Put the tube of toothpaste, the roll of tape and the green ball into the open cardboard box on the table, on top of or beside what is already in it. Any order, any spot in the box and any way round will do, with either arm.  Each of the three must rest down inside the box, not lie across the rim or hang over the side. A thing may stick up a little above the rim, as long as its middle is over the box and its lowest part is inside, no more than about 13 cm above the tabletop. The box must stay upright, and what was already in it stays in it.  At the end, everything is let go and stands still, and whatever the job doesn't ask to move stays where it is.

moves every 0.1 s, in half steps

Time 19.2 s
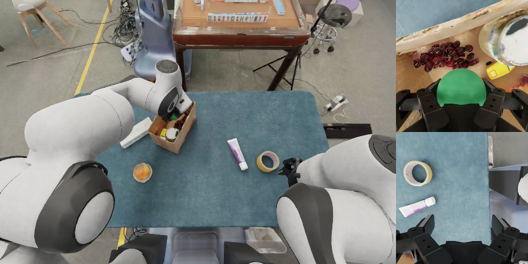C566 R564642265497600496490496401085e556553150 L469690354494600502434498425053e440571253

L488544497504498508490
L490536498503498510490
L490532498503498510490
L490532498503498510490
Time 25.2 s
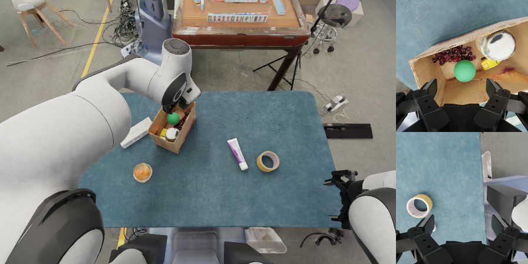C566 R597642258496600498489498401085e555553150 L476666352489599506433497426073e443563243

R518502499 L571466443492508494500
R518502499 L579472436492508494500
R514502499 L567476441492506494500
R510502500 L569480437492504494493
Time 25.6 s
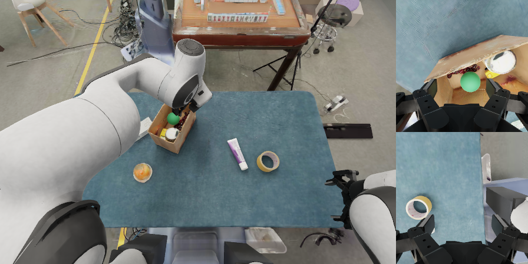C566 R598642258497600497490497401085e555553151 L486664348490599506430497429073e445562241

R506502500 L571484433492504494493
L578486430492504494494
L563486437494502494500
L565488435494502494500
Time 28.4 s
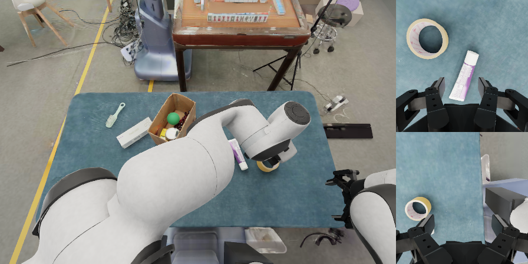C566 R599642258497600496490496401085e555552152 L558677304498600501418499443050e469570240

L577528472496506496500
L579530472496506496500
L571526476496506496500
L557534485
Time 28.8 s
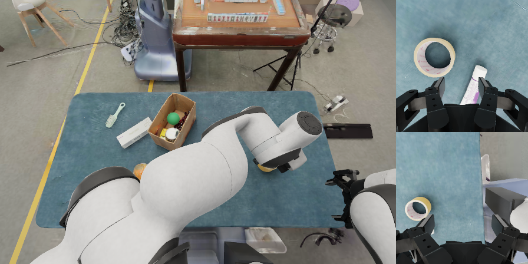C566 R599642258497600496490496401085e555552152 L568682299498600501416499446050e474574241

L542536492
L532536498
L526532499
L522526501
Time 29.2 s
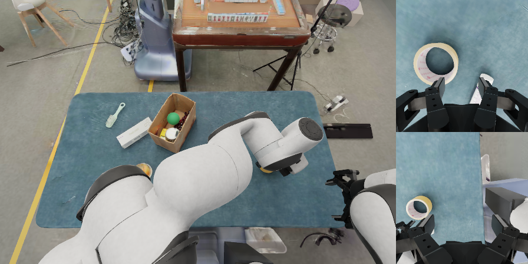C566 R599642258497600496490496401085e555552152 L571688298499600500416499446050e476578242

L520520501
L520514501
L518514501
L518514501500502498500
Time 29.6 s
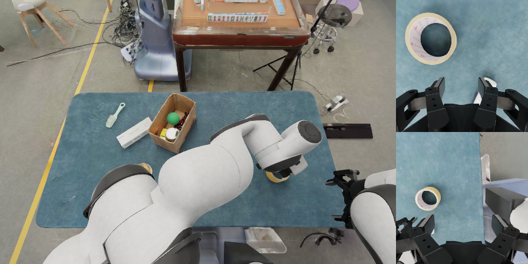C566 R599642258497600496490496401085e555552152 L572691297499600500416499446050e478580243

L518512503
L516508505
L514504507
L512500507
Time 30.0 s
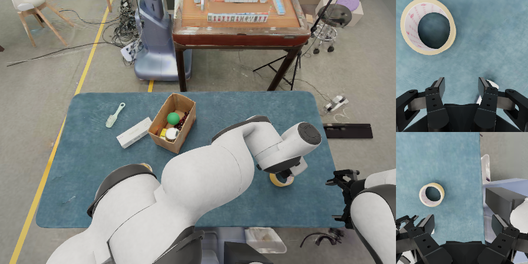C566 R599642258497600496490496401085e555553152 L573692297499600500415499447050e478581244

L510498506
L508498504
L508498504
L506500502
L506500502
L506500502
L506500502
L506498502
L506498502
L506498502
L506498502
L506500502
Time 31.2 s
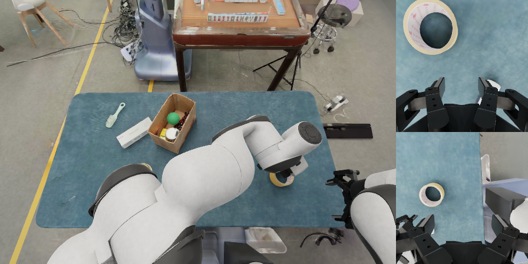C566 R599642258497600496490496401085e555553152 L574692297500600500415499447050e478581244

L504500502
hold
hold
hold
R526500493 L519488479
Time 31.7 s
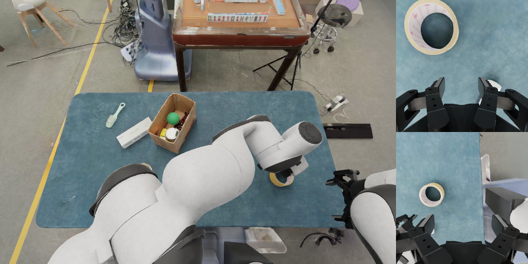C566 R599642258497600496490496401085e555553152 L574692297500600500415500447050e479582244

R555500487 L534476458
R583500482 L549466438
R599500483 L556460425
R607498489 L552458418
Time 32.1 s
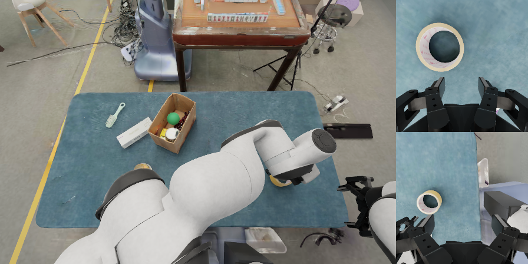C566 R609642253497600497491497400085e555553151 L582689290501600501415501447050e482582241

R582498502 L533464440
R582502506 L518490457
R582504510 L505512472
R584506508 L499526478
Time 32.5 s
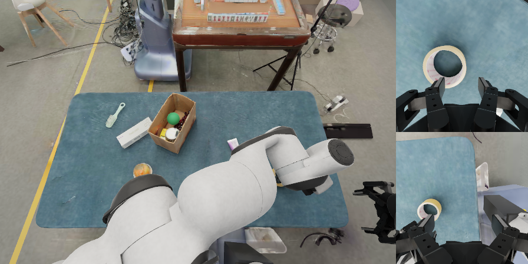C566 R619641250496600498491498400085e557552153 L588688283501600501415501448050e484582238

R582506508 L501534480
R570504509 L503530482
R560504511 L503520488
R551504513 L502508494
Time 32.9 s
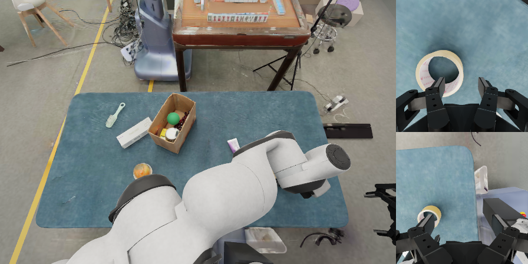C566 R626641249496600498490497400085e558550157 L588692281499600499415499447050e485584239

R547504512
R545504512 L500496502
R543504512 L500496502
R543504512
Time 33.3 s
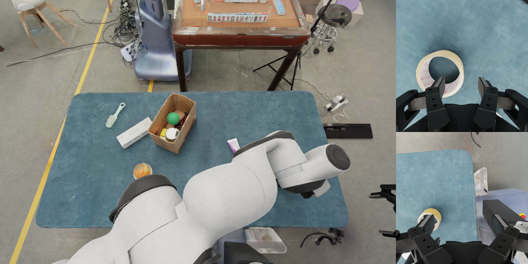C566 R629641249496600498491497400085e559550159 L588692281500600500415499447050e486584239

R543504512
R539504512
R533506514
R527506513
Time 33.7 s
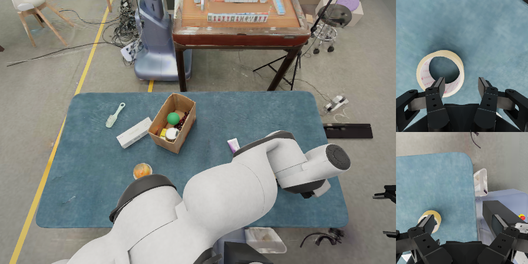C566 R631641248496600498490497400085e560550160 L588692281500600500415500447050e486584239

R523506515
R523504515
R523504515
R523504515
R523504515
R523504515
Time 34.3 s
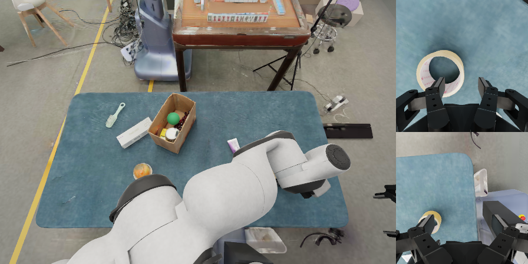C566 R632641249496600498490497400085e560549160 L588692281500600500415500447050e486584239

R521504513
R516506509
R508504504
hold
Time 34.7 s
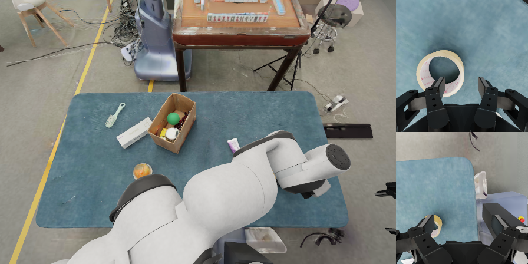C566 R635642250497600496490495401085e561548164 L588692281500600500415500447050e486584239

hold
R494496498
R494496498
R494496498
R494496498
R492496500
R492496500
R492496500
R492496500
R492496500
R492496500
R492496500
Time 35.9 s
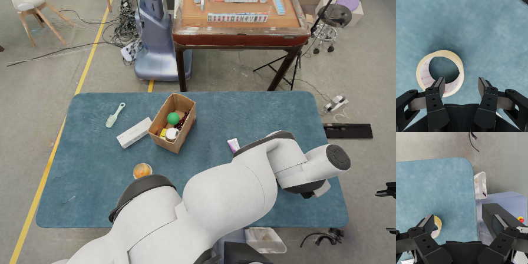C566 R635642250497600495490495401085e562548165 L588692281500600500415500447050e485584239

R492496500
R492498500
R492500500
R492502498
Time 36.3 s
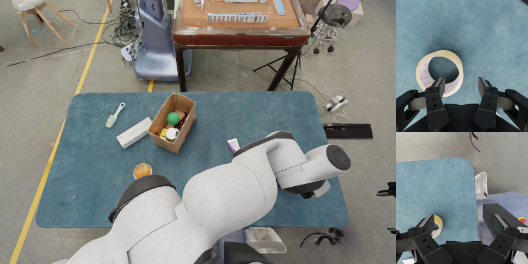C566 R635641250498600496490496401085e561548164 L588692281500600500415499447050e485584239

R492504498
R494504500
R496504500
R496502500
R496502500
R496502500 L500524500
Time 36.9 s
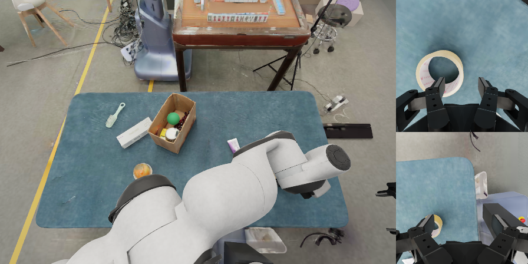C566 R635642250498600496490496401085e561548164 L588692281500600500415500447050e485584239

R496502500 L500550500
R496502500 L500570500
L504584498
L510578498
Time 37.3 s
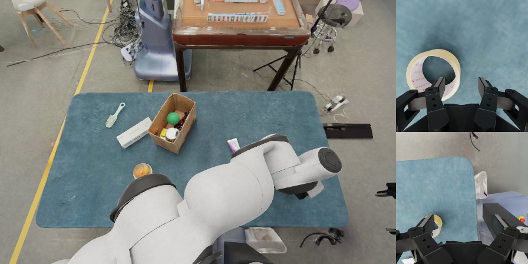C566 R635642250497600496490496401085e561548164 L586697281499600500415500447050e486585239

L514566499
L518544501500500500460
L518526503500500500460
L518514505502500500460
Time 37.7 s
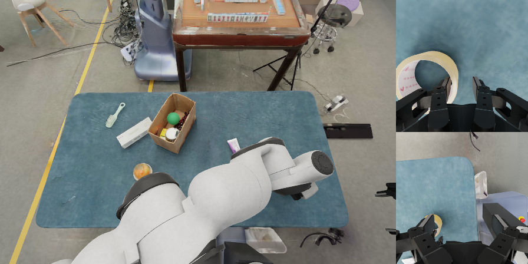C566 R635642250497600496490496401085e561548163 L585704280499600499415499447027e487588241

L520510505502500500466
L518512505500500500481
L518512505500500500491
L518512505500500500491
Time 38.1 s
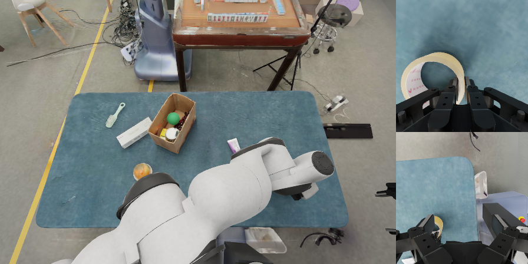C566 R635642250497600496490496401085e561548163 L586704280499600500415499447009e487588240

L518512505500500500491
L518512505
L518512505
L518512505
L514512505
L506480504
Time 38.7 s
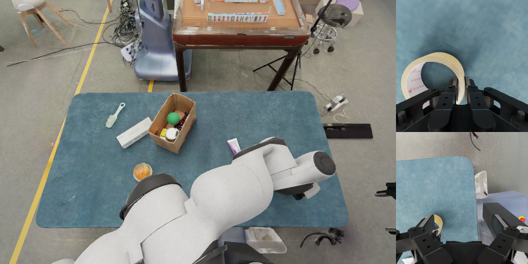C566 R634642250497600497490496401085e561548163 L588704281500600500415500447009e488589240

L498448504
L461420520500498504491
L424398534500496506491
L400396539500494506491
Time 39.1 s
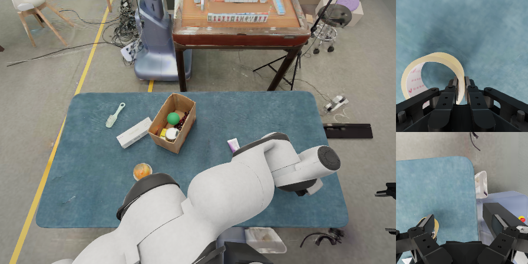C566 R634642250497600496490496401085e561548163 L586698285499600502416500445009e486586240

L386404538500496506491
L381420526498498506491
L402444505496500506491
L404452499494500506491
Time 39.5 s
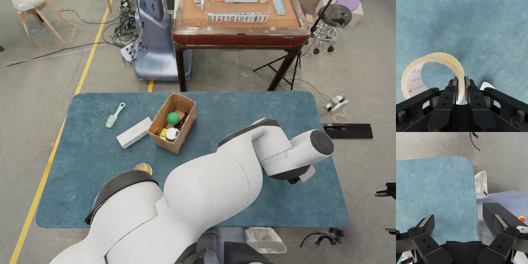C566 R634642250497600496490496401085e561548163 L574688294497600505418500442009e479578240

L404454499494500506491
L398448507494500506491
L410454504494500504491
L406450507494500504491
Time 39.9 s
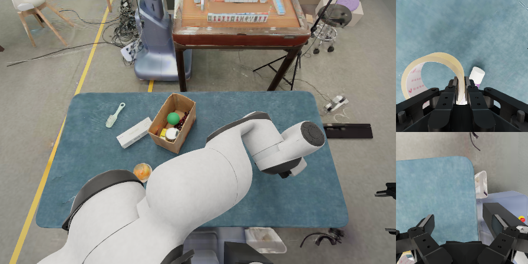C566 R634642250497600496490496401085e561548163 L566684298494600505419498441009e475574239

L401450509494500504491
L393448511496498504491
L410454504
L406454503
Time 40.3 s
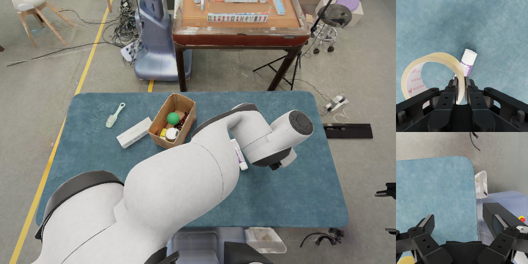C566 R634642250497600496490496401085e561548163 L555679304493600506421498439009e469569238

L404452503496500504491
L395452509496498504491
L410458502494498504491
L408458503494498502491
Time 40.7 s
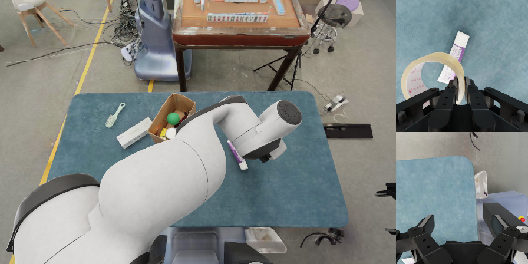C566 R634642250497600496490496401085e561548163 L545674310490599507422497437009e465565236

L406456503494500502491
L397454509496500504491
L412460500
L410460502496498502491
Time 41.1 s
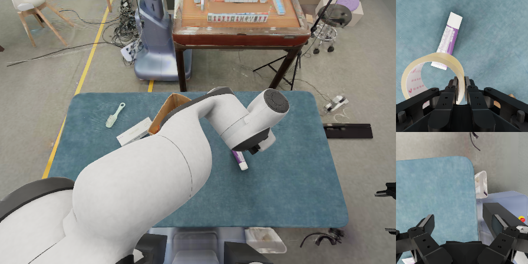C566 R634642250497600496490496401085e561548163 L535670315488599507423496436009e461562235

L408460501
L400458505496498502491
L412464498
L410462500494498502491
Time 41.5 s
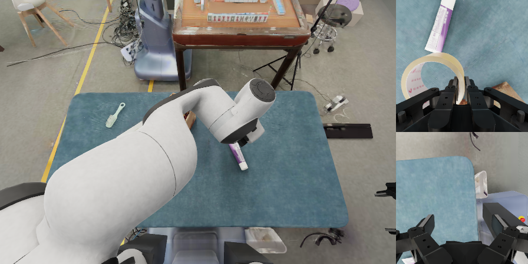C566 R634642250497600496490496401085e561548163 L524666321487599508424495435009e457560234

L408462499494498502491
L402460503496498502491
L418466496
L414466498496500502491
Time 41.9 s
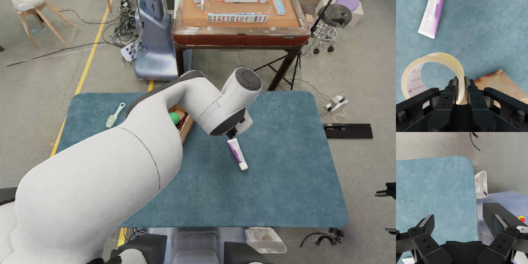C566 R634642250497600496490496401085e561548163 L514663326485598509426495433009e454559233

L412466498496498502491
L404464503
L418468498
L414468500496500502491
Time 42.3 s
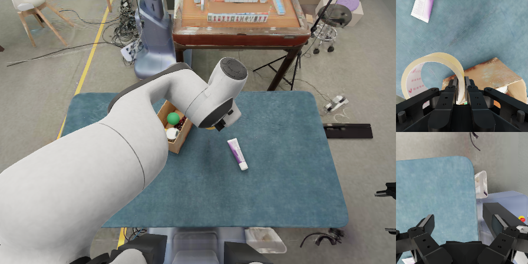C566 R634642250497600496490496401085e561548163 L504659332483598509427494432009e451557232

L412468500496498502491
L406466505
L420470498
L416468502496500502491
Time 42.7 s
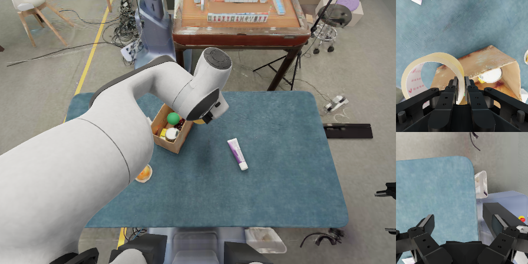C566 R634642250497600496490496401085e561548163 L493657336481598509429493430009e449557232

L416468506498498502491
L409466512
L424470506
L419472510498500502491
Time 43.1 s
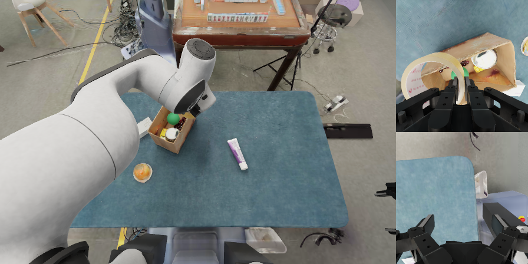C566 R634642250497600496490496401085e561548163 L483654341480598510431493428009e446556232

L417474510498500504491
L415476512
L423478510498500504491
L438494505
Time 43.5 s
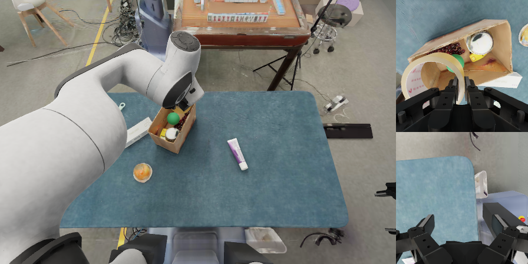C566 R634642250497600496490496401085e561548163 L474653345479597510432493427009e445556232

L454508498
L466520494
L474526493
L476528493
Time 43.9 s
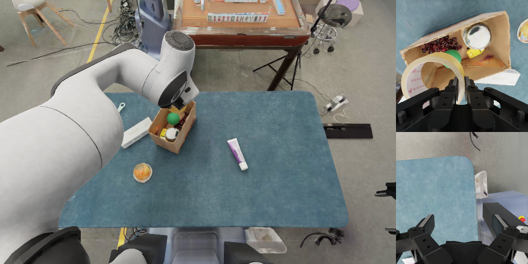C566 R634642250497600496490496401085e561548163 L469654347478597509433492426009e444557233

L476528495500504500491
L476524495
L476522493
L476520493
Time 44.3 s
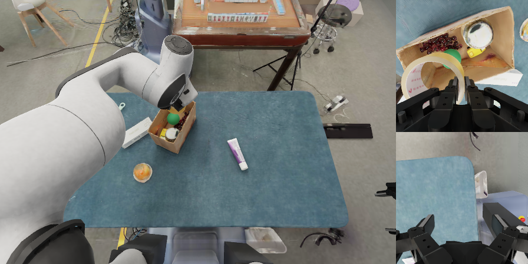C566 R634642250497600496490496401085e561548163 L468657348478597509433492426009e444557235

L478516491
L480510491
L483506489
L485504489
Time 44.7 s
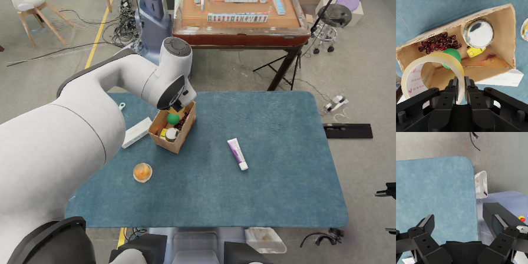C566 R634642250497600496490496401085e561548163 L467659348478597509433492426009e444558235

L487504489
L487504489
L487504489
L485504489
L485504489
L487502487
L489500489
L491498490
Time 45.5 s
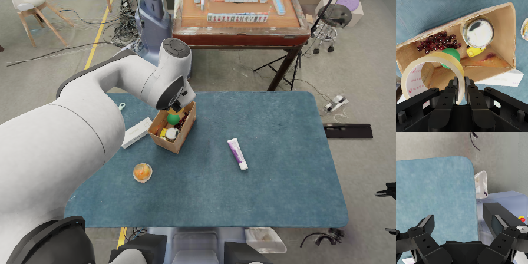C566 R634642250497600496490496401085e561548163 L467659348478597509433492426009e444558235

L491498490
L491498490
L491498490
L493498490
L495496488
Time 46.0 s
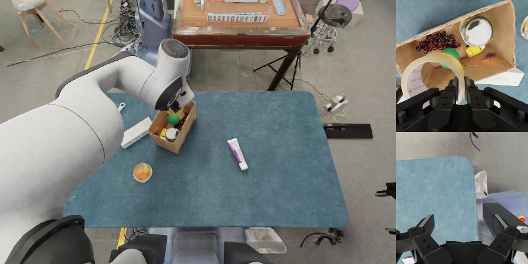C566 R634642250497600496490496401085e561548163 L466660348478597509432492427009e443558235

L499494488
L500492490
L500490490
L500490490
L500490490
L500490490
L500490490
L500490490
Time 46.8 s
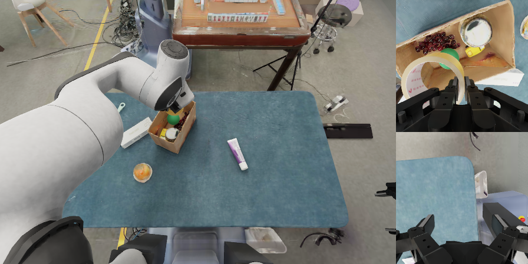C566 R634642250497600496490496401085e561548163 L466660347478597509432492427009e443557235

L498492492
L498494496
hold
hold
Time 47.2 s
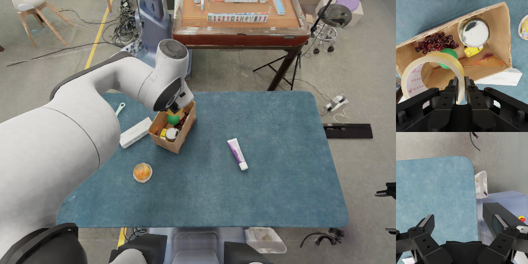C566 R634642250497600496490496401085e561548163 L465658346478597510432492427009e443557233

L500504502
L502504502
L502504502
L502504502
L502504504
L502534502
L502564502
L502572504
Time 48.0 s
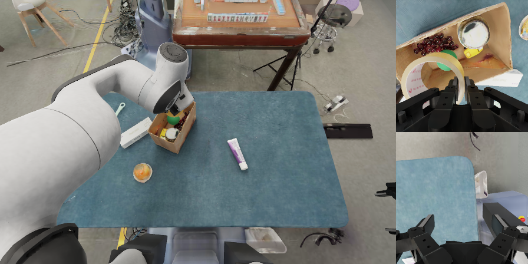C566 R634642250497600496490496401085e561548163 L465661345478597510431492428009e443557234

L502590506
L503594512
L503592516
L503572518500494502491
